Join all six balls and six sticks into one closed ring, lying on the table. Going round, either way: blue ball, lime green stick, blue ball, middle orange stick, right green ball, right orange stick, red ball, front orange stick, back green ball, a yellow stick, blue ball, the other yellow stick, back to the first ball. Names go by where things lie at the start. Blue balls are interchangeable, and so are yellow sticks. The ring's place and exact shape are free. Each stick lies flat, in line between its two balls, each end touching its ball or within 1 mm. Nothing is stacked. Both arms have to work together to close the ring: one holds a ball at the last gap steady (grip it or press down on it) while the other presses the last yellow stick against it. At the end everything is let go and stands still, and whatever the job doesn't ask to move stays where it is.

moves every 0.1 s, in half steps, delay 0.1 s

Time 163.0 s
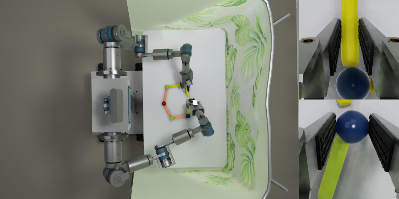C589 R587992251496594533599499515033e529921177 L579995268515584448408492461018e495949328

R518496481 L501500498
R517498483 L502500497
R516498484 L502500497
R514498487
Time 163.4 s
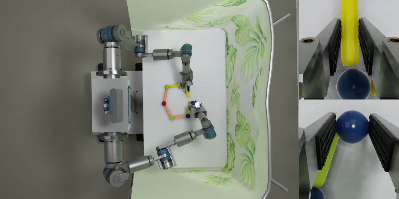C589 R590992247495594533599499516033e530919176 L579995268515584448408492461018e496949328

R507498493 L501500498
R507500493 L498500496500504500500
R508504491e497498508 L495500497
R510506492e498498510 L497500498500504500500
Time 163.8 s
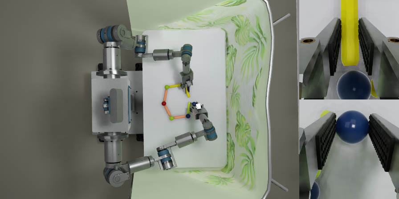C589 R593992244496594533599499515033e531919175 L579995267515584447408492462018e496949328

R509504494 L497500498500506500500
R506504495
R506504495 L498500499500504500500
R505504496 L497500498
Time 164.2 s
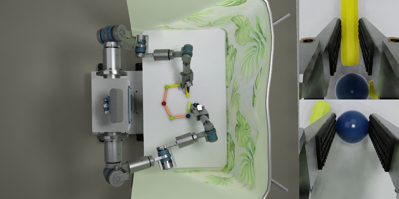C589 R594993243495594533599499515033e531918176 L579995266513584447406492466018e497949328

R502506497 L499500497
R500506500
R502506501
R502506501
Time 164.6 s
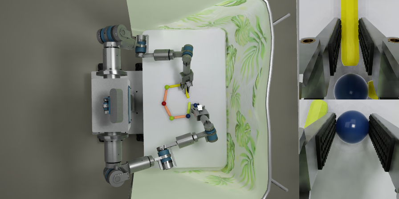C589 R594994243496594533599499515033e531918176 L578995266512584447406492466018e497949328

R500504500
R500504500
R500504500
R500504500
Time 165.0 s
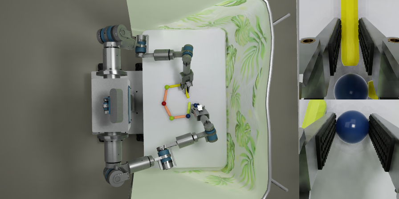C589 R595995243496594534599499515033e531918176 L578995266512584447406492466018e497949328

R500504500
R499502502 L499502502
R496502502e493504510 L498502503
R496500502e492504511
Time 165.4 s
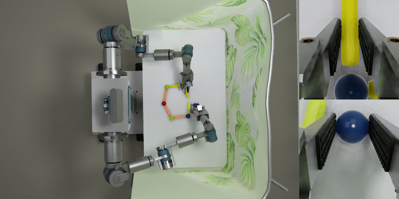C589 R595996242496594533599499515033e531919176 L578995266512584447406492466018e497949328

R496500502 L501500503
R494500501 L501500503
R494502501 L499500504
hold
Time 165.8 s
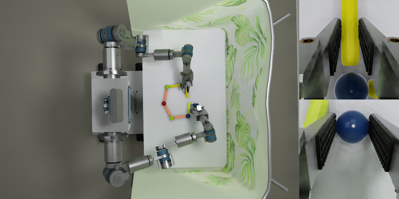C589 R594996243496594534599499515033e530920177 L578995266512584447406492466018e497949328

hold
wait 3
R498500499
R497500501 L499500502
R494500501
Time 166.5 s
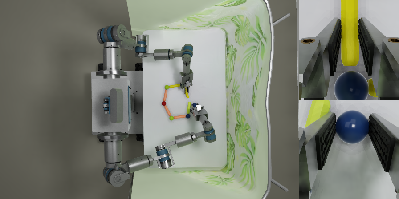C589 R593996243496594534599499515033e529920177 L578995267512584447406492466018e497949328

R494500501
R494500501 L499500502
R494500501 L498500503
R496500499 L499500504
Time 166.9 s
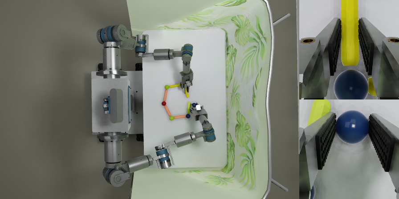C589 R592996244496594534599499515033e529921177 L578995267512584447406492466018e497949328

R496500499
R496500499
hold
hold
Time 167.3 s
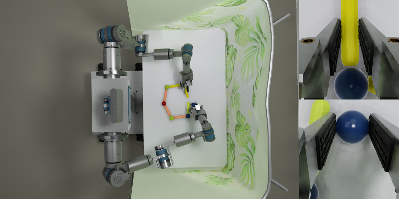C589 R591996244496594534599499515033e528922177 L578995267512584447406492466018e496949329

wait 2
R504496501 L499500502
R510494500
R508484498
R503474499
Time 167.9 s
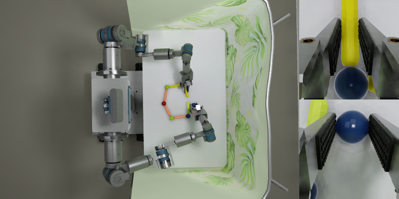C589 R592995243495594533599499515033e529921177 L578995268512584447406492466018e496949329

R500476500
R492486509
R486494517
R485498519
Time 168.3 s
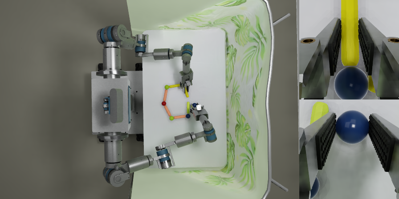C589 R592991245496594534599499515033e529920177 L578995268512584447406492466018e496949329

R485498519
R487500515
R488500514
R489498512
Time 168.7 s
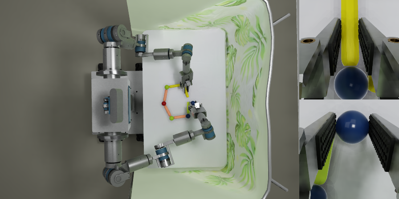C589 R589991248496594534599499515033e528921179 L578995268512584447406492466018e496949329

R489498512
R492498511
R492500509
R493500507
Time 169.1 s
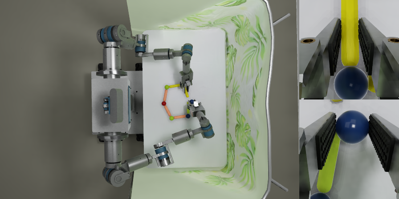C589 R587990250496594534599499515033e527922180 L578995268512584447406492466018e496949329

R497500505
R497500505
R495502507
R495502507
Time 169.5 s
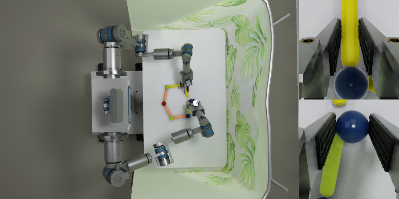C589 R586991251496594534599499515033e526922181 L578995268512584447406492466018e496949329

R495504504
R495504504
R498502503
R498500503
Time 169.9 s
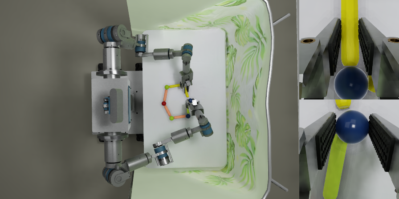C589 R585991252495594534599500515033e526923181 L578995268512584447406492466018e496949329

R498502503
R497502505
R497502505
R496502502
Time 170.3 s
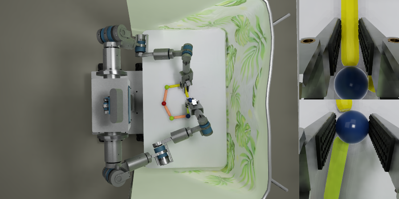C589 R584992253495594534599500515033e525923181 L578995268512584447406492466018e496949329

R496502502
R497502505
R497502505
R498502503
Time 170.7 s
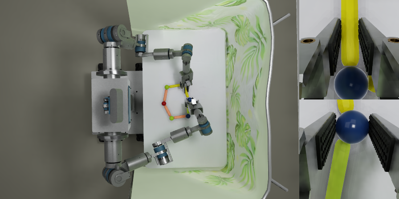C589 R584992254495594534599499515033e525923182 L578995268512584447406492466018e496949329

R498502503
hold
hold
hold
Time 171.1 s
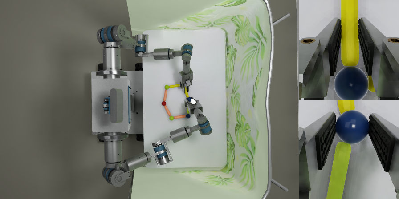C589 R584992254495594534599499515033e525924182 L578995268512584447406492466018e496949329

hold
R500502500
R500504500
R500504500
R500504500
R500504500 L500500500
R500506500
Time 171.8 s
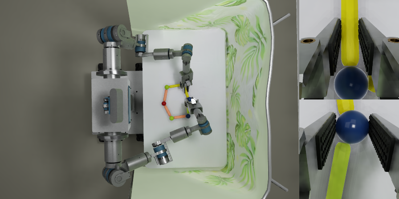C589 R584993254496594534599499515033e524924182 L578995268512584447406492466018e496949329

R502506501 L499500502
R502504501
R500504500
R500504500
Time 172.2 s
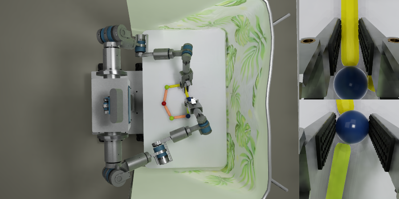C589 R584994254496594534599499515033e524924182 L578995268512584447406492466018e496949329

R500506500
hold
hold
hold
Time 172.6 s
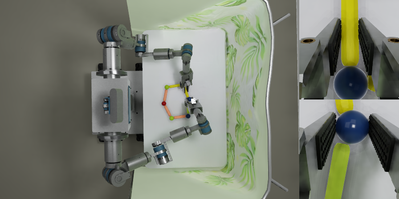C589 R584994254496594534599499515033e524924182 L578995268512584447406492466018e496949329

hold
R500502500
R500504500
R500504500
R500504500
R500504500
R501506498
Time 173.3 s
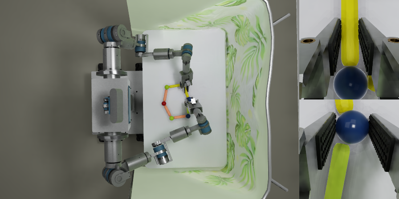C589 R584995254496594534599499515033e524924182 L578995268512584447406492466018e496949329

R500504500
hold
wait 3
R499502497
R498502496
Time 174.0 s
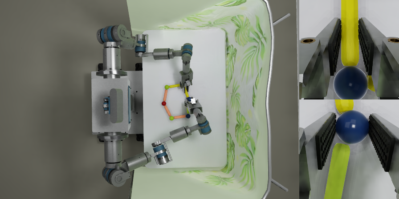C589 R584996254496594534599499515033e524924182 L578995268512584447406492466018e496949329

hold
R497500498
R497500498
R498502496
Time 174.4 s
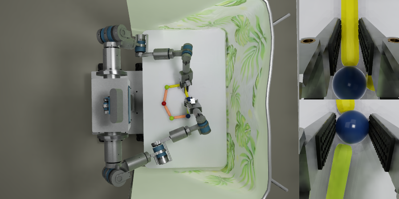C589 R583996254496594534599499515033e523925182 L577995268512584447406492467018e496949329

hold
hold
hold
hold
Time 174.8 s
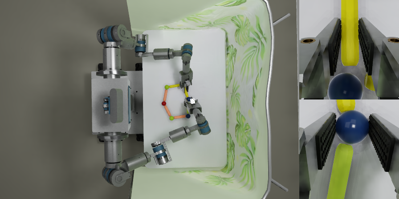C589 R583996254496594534599499515033e523925182 L577995268512584447406492467018e496949329

L501498503
L499498504
R502494504 L499498504
R505490506 L499498502
R507480505 L499498502
